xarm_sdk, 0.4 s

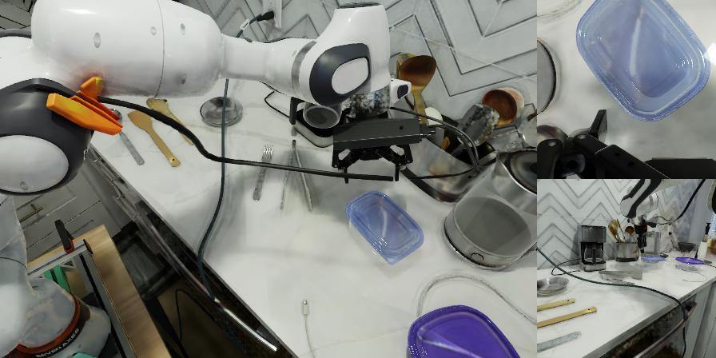R 673 -213 128, 5 -35 -93, -65 70 -30, 95. Camera 237 -420 654, 38 51 -77, 80 -60 0
arm.set_servo_cartesian([673.5, -212.9, 127.6, -162.3, -11.1, -140.3])
arm.set_gripper_position(850)

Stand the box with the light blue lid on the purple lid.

arm.set_servo_cartesian([657.7, -199.0, 104.1, -168.2, -48.0, -112.6])
arm.set_gripper_position(847)
